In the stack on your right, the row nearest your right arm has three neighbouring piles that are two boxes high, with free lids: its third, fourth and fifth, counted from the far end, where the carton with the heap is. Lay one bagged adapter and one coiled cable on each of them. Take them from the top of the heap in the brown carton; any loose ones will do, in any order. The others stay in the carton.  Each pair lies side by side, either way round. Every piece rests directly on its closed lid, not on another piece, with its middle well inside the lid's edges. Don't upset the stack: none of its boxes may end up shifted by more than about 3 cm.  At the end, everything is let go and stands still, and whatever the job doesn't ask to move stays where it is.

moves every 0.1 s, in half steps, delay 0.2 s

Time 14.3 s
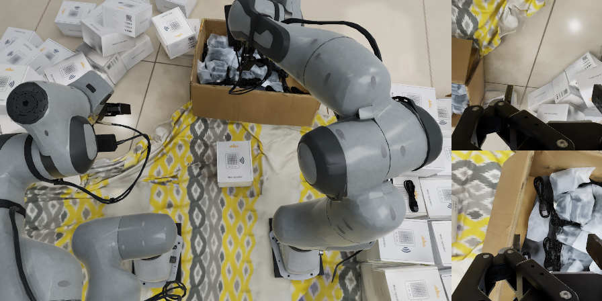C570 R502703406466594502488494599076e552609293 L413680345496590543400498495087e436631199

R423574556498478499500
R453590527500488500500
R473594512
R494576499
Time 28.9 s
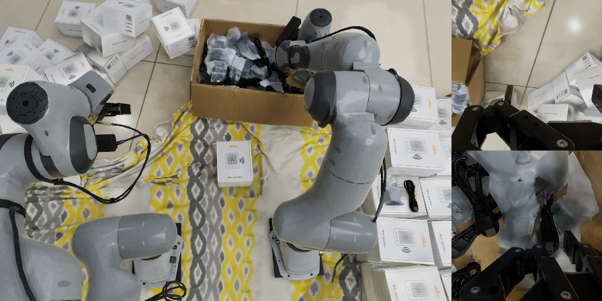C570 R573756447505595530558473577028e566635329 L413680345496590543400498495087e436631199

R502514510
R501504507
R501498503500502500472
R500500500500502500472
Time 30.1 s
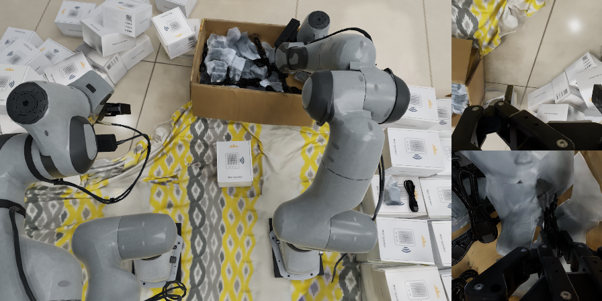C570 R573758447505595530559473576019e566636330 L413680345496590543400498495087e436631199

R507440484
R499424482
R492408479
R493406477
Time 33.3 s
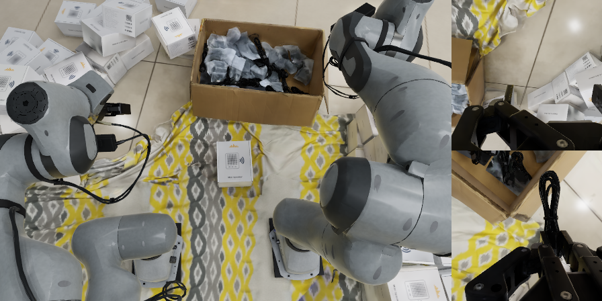C570 R596695386502599516584490554018e558604265 L413680345496590543400498495087e436631199

R547488368497516507490
R547488368495516507490
R549486369495516507490
R549486369495516507490
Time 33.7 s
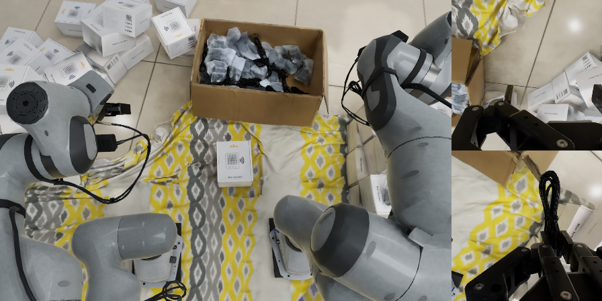C570 R607692355497599512591498542018e551608244 L413680345496590543400498495087e436631199

R548490366497516507490
R548494366497516507490
R544498366497516507490
R544500366497516507490
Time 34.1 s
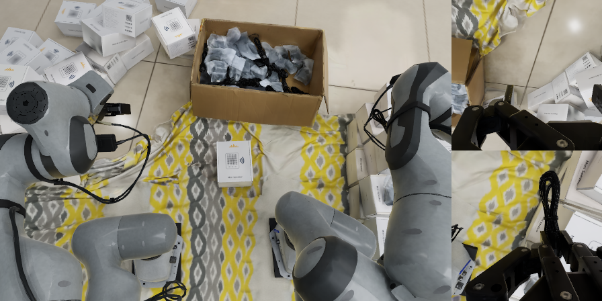C570 R617689328493599510595504530018e543613232 L413680345496590543400498495087e436631199

R539504366499516508490
R540506365499516508490
R538510364499516508490
R537510366497516507490
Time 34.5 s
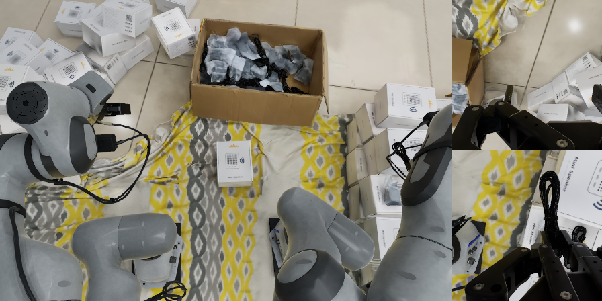C570 R626689299488599510598510518018e535617227 L413680345496590543400498495087e436631199

R536512365498516510490
R536514365498516510490
R536528374499514508490
R534542384497514507490
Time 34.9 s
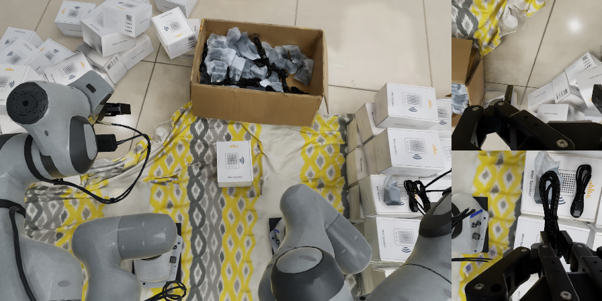C570 R633692271483598511598517505018e531618228 L413680345496590543400498495087e436631199

R525570419498510505490
R519590447499506502490
R510602483
R503600493
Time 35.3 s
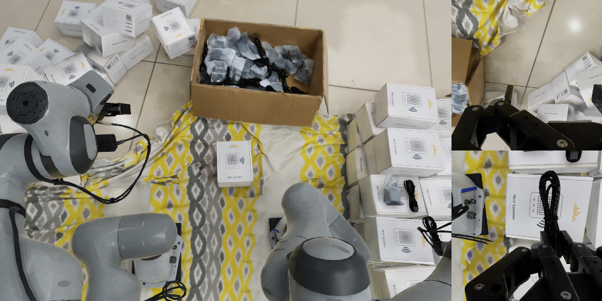C570 R637704253479597511598521498018e535616230 L413680345496590543400498495087e436631199

R503574499
R504554500
R505532498
R503528497
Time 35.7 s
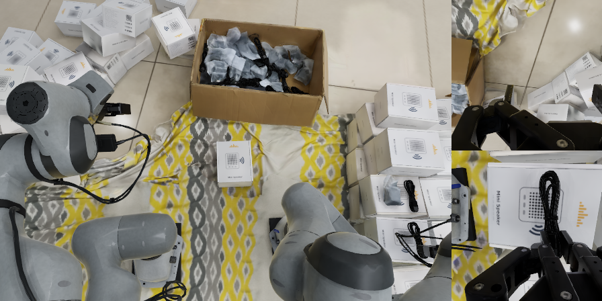C570 R637719253480597511598521498018e538614232 L413680345496590543400498495087e436631199

R503516499
R503508499
R503502499500500500520
R503502499500500500520
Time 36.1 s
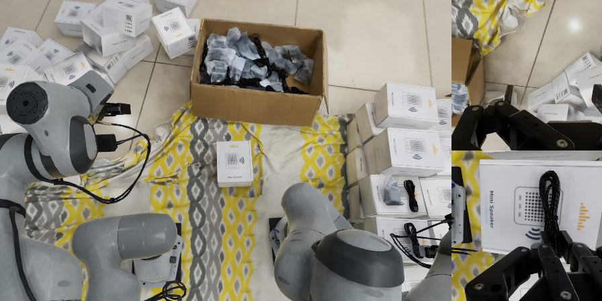C570 R638723253480597511598520498018e541613233 L413680345496590543400498495087e436631199

R503502499500500500520
R502502501499500502512
R501502498
hold
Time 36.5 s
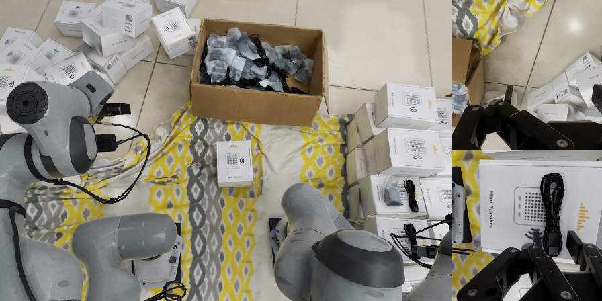C570 R638723253480597511598521498038e541613233 L413680345496590543400498495087e436631199

hold
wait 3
R499474502
R500448500
R499410502
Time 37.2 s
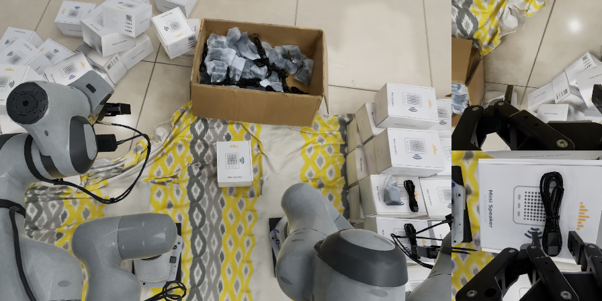C570 R638723253479597511598521498038e540613232 L413680345496590543400498495087e436631199

R497394503
R490386533496488498540
R482388560495478496540
R472424599493466495537
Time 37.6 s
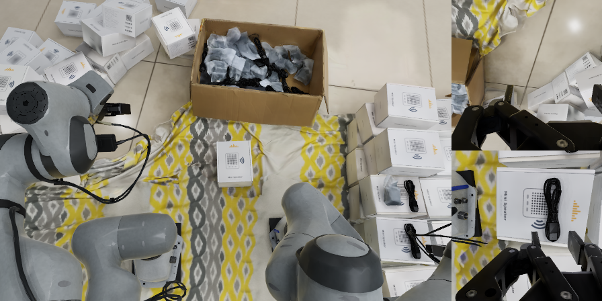C570 R638702254480597510598520501040e535615230 L413680345496590543400498495087e436631199

R466458616492458492528
R465488629491454491518
R466492631494454489509
R465492629496454489500
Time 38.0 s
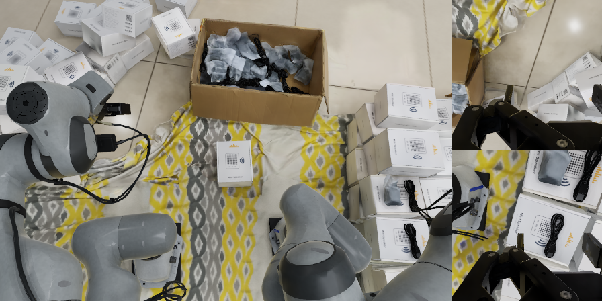C570 R631690278484599499594516529077e534617229 L413680345496590543400498495087e436631199

R461494627496454489500
R451498625497454488500
R448500623499452488500
R436504616499452488500
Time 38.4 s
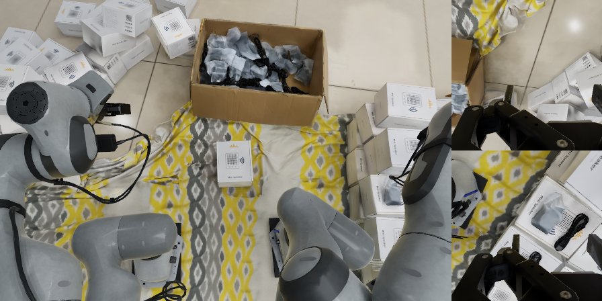C570 R623689304493599492580510560077e539615228 L413680345496590543400498495087e436631199

R430506614499452488500
R420512607501452487500
R414514602503452488500
R406516594505452489500
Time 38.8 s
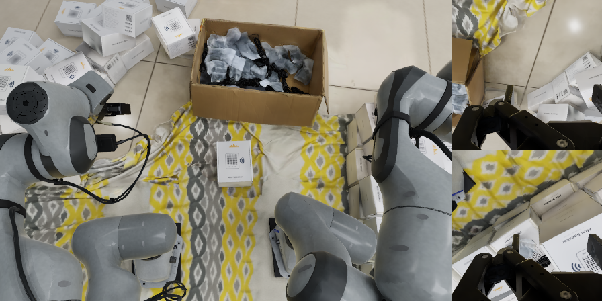C570 R608689328505600492553504585077e544614230 L413680345496590543400498495087e436631199

R404516593505452489500
R402518592505454489500
R402518594504454491500
R402518594506452492500
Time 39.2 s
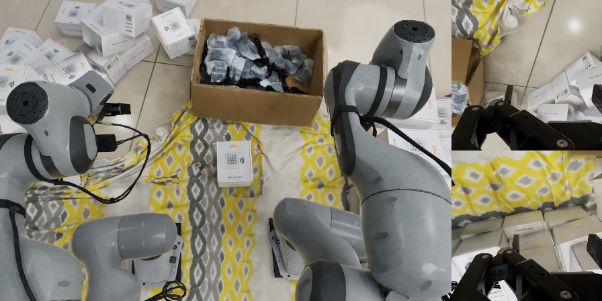C570 R588692347515599499520498598077e549612233 L413680345496590543400498495087e436631199

R402516594508452492500
R402516592508452492500
R402518592508452492500
R403516595510452493500
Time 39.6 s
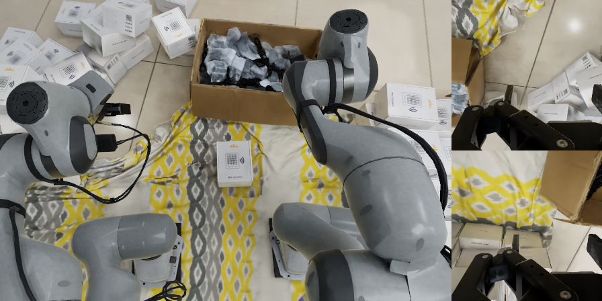C570 R566695366520597511483492598077e552608242 L413680345496590543400498495087e436631199

R402518594511452494500
R402516594511452496500
R402518594511452496500
R403516597510450498500
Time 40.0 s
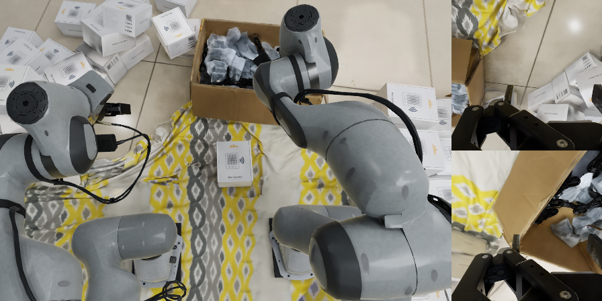C570 R545697385517595525449487585077e553605255 L413680345496590543400498495087e436631199

R400518593510450498500
R400516593512452499500
R399518595512452499500
R400520593511450500500
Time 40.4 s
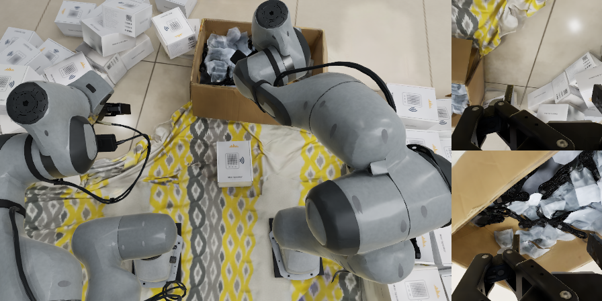C570 R524700404507593537422482560077e552605273 L413680345496590543400498495087e436631199

R401520596510450502500
R402530592509452504500
R403540591508454506500
R420562578507464505500
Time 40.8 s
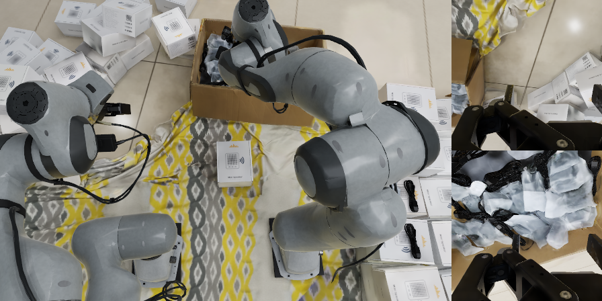C570 R503704423492589544406479526077e550609292 L413680345496590543400498495087e436631199

R436576570505474504500
R465588546504486502500
R479592532
R495574517
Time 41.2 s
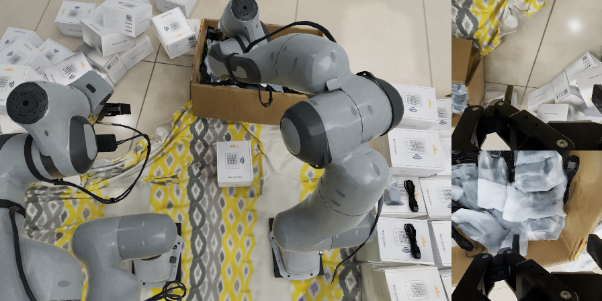C570 R490719437480587545403475506077e547618310 L413680345496590543400498495087e436631199

R494552515
R497522507
R498508504
hold
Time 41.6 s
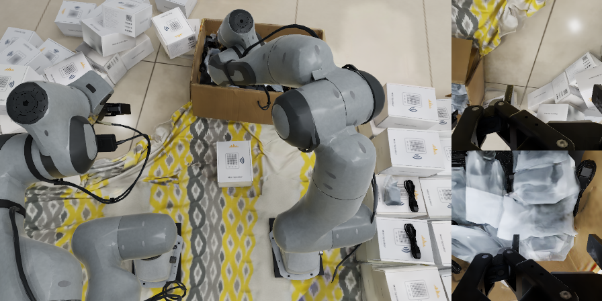C570 R489730439481587545403475506077e545623317 L413680345496590543400498495087e436631199

hold
R503504499
R501504498
hold
hold
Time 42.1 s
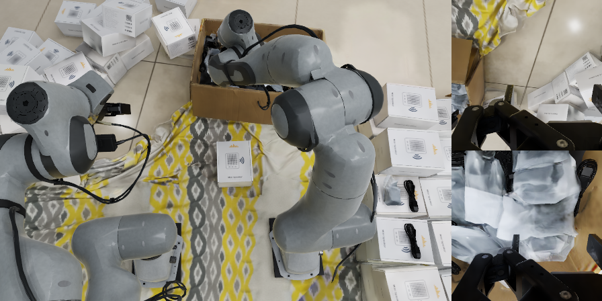C570 R489730439481587545403475506077e545624318 L413680345496590543400498495087e436631199

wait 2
R494524513
R489546526
R483560534
R485552533
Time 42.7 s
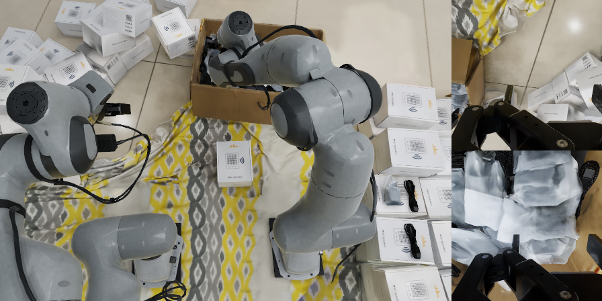C570 R488735441481587545403475506077e544626320 L413680345496590543400498495087e436631199

R490532522
R493522516
R494518513
R495518511
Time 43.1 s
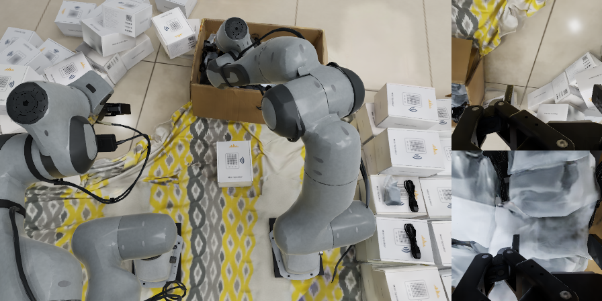C570 R486743446480587545403475506077e541634326 L413680345496590543400498495087e436631199

R499510508
R498502504
R499496502500500500460
R500498500498500499460
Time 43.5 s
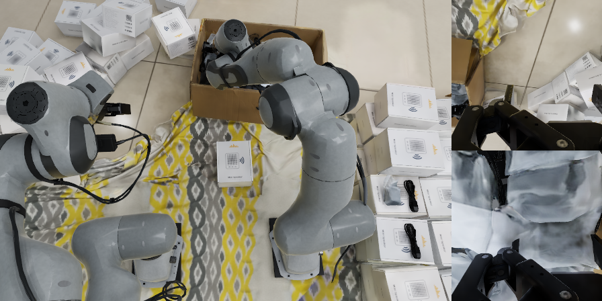C570 R485746447480587545403475506077e540636328 L413680345496590543400498495087e436631199

R500498500498500499460
R500498500500500500460
R500498500500500500460
R501500498500500500460
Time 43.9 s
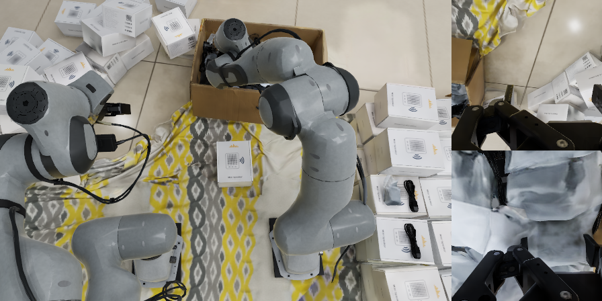C570 R485746447481587545403476506061e540636328 L413680345496590543400498495087e436631199

R503486493500500500460
R506476487
R508458482
R509450480
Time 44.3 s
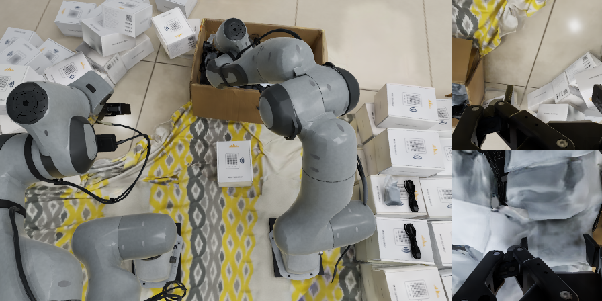C570 R486743447481587545403476506061e541634326 L413680345496590543400498495087e436631199

R508430477
R509416474
R505420474
R503432477
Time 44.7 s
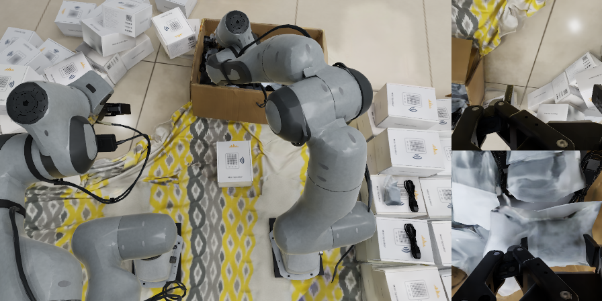C570 R487729443481587546403475506061e543626320 L413680345496590543400498495087e436631199

R499468488
R500492496
R500506500
hold
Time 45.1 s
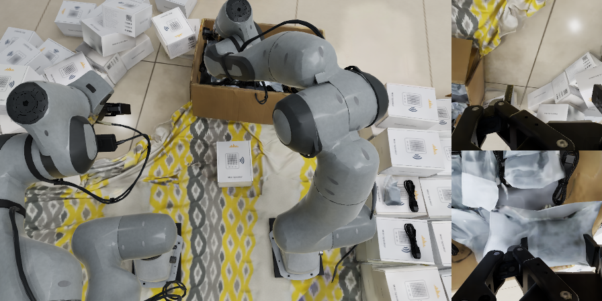C570 R488720440481587545403476506061e545621314 L413680345496590543400498495087e436631199

hold
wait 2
R502468490496506500490
R505436483494514499490
R530408452488522497490
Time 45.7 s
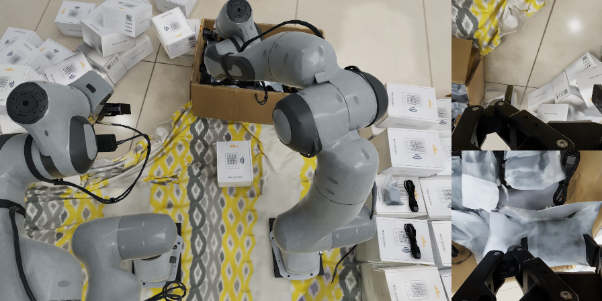C570 R488720440481587545403475507061e545619311 L413680345496590543400498495087e436631199

R550408432486528498490
R579436415486528498490
R592454410486528498490
R602478403487526501490
